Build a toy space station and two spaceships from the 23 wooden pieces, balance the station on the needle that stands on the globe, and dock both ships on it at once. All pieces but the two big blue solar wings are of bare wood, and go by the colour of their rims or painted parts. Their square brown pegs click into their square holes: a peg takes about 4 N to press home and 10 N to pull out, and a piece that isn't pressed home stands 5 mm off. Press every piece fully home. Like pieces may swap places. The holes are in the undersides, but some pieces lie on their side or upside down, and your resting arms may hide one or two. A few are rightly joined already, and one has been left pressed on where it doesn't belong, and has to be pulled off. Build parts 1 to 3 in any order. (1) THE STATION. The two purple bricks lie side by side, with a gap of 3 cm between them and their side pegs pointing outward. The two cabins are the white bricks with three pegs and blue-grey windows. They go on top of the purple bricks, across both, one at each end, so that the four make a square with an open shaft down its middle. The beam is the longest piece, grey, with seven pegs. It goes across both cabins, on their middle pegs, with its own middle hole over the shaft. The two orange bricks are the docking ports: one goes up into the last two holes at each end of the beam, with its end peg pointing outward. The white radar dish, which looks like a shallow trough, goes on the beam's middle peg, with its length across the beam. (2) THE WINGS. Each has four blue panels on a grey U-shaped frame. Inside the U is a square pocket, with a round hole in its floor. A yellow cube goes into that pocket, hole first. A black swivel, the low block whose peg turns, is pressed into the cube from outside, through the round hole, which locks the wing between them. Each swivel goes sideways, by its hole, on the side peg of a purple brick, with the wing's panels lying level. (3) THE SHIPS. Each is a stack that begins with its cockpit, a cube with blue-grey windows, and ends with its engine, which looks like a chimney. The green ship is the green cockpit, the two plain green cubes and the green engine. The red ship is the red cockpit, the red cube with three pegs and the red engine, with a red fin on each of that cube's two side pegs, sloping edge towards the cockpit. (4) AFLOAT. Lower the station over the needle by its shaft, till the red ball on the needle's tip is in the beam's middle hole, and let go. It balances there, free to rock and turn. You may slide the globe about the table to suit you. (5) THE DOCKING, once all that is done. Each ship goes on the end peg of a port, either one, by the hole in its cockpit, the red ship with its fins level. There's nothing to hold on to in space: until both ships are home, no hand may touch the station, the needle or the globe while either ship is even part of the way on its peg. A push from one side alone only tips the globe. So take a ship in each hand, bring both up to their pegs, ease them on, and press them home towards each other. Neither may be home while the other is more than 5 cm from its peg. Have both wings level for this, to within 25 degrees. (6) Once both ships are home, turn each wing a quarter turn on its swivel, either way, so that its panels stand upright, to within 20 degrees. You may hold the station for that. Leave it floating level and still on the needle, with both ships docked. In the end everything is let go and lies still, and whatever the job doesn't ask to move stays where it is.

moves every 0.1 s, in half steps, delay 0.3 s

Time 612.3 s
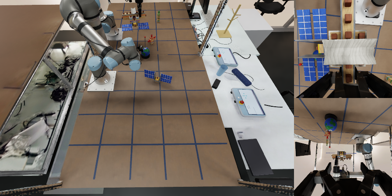C560 R471670476491526596401503490086 L482669583500600500489500599033

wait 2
R498502499499496497500
R493512497496486489500
R483526493490470478500
R474546484484452462500
R468566473479432447500
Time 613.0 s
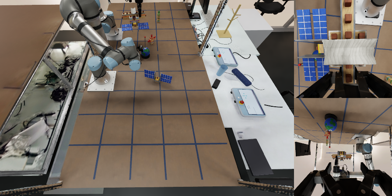C560 R471670477490526596401504489086 L482670583500600500489500599033

R469588456474412434500
R477604438472392424500
R493618416472374418500
R518626399472360414500
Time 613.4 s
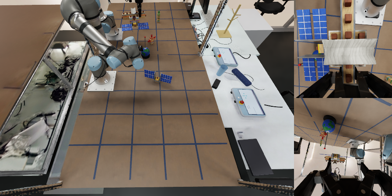C560 R468675475478534591406516471086 L482670583500600500489500599033

R549628382474346414500
R586624374475338417500
R626612372474332423500
R659596380471330431500
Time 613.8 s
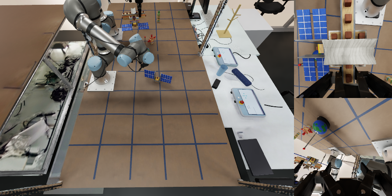C560 R466689466453556568441537428086 L482670583500600500489500599033

R690574395469334441500
R710552415466340448500
R719528438464352458500
R715508463462366466500
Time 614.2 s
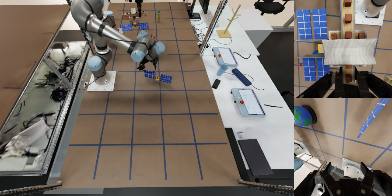C560 R478703451444580522514535408086 L482670583500600500489500599033

R699492484464382473500
R675482500466400479500
R642480510471422485500
R604482511479444489500
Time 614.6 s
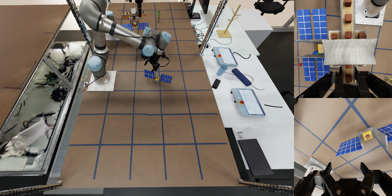C560 R503708442461590478572515433086 L482670583500600500489500599033

R568488510485464494500
R539492506493480497500
R521496502496490498500
R510498502
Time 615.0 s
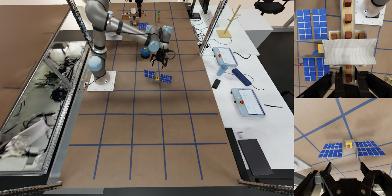C560 R521706442480588456592502461086 L482670583500600500489500599033

R506500501
hold
hold
R501522498
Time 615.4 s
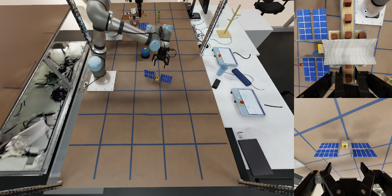C560 R525705442484587453595500467086 L482670583500600500489500599033

R500560500
R498580499
R496572498
R496552498
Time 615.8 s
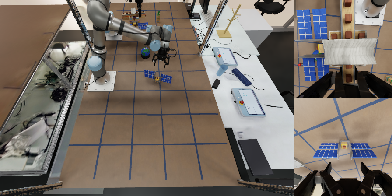C560 R525706442484587453595500468086 L482670583500600500489500599033

R496530498
R496516498
R496506498
hold
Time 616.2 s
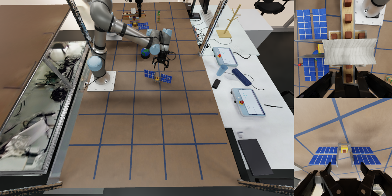C560 R525714443484587453595500468086 L482670583500600500489500599033

hold
R500494500
R499494502
R501494503
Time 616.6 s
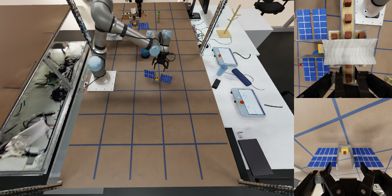C560 R525716442484587453595500468086 L482670583500600500489500599033

R502494501
R504494502
R502496501
hold
hold
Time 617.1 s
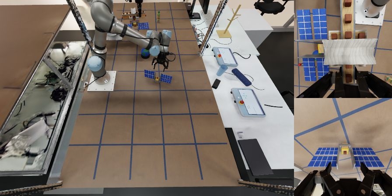C560 R525715442484587453595500467086 L482670583500600500489500599033

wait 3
R500510500
R500518500
R498526499
R498532499
R496536494
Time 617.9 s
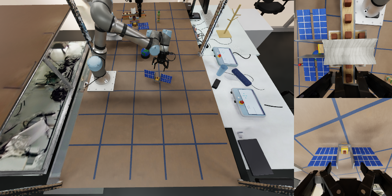C560 R525715442484587453595500468086 L482670583500600500489500599033

R495540491
R494540489
R495538487
R495534487
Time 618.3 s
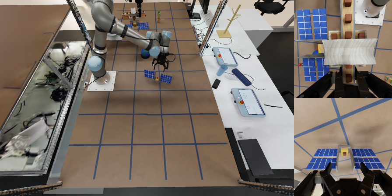C560 R525718442484587453595499468086 L482670583500600500489500599033

R495532487
R496528489
R495524491
R497518492
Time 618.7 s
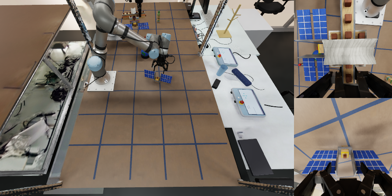C560 R525722441484587453595499468086 L482670583500600500489500599033

R498514495
R498510495499502502460
R497508497499502502460
R497506497499502502460
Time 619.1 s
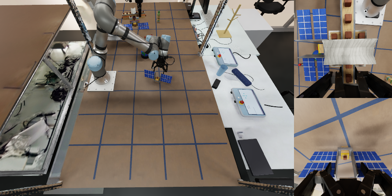C560 R524724440484587453595499468086 L482670583500600500489500599033

R499504497
R499502497500500500460
R501502498500500500460
R501502498500500500460
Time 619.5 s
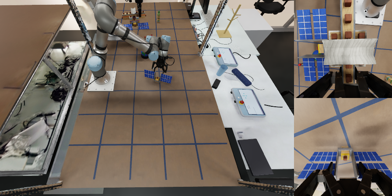C560 R524725440484587453594500467070 L482670583500600500489500599033

R500502500500500500460
hold
hold
hold
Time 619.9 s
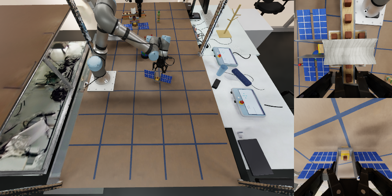C560 R524725440484587453594500467063 L482670583500600500489500599033

hold
R500462500
R500422500
R500422500
R500432500
R500456500
R500476500
R500486500
R502492501
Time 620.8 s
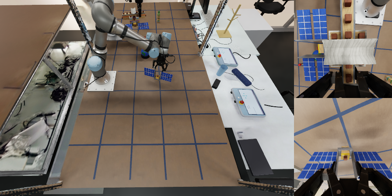C560 R524718440483587453594500467063 L482670583500600500489500599033

R502494501
hold
hold
hold
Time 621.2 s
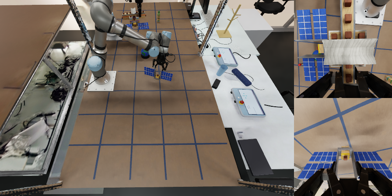C560 R524716440483587453594500467063 L482670583500600500489500599033

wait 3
L501500498500506500490
L503500499500514500490
L504500500500524500490
L509500500500534500490
L512500498498544499490
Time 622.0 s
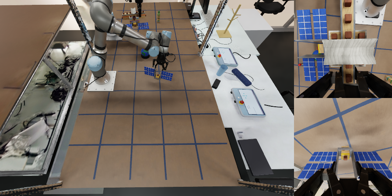C560 R524715440484587453594500467063 L482670583500600500490500599033

L516498498498552499490
L518498499498560499490
L518498499500568500490
L520498500501574498490
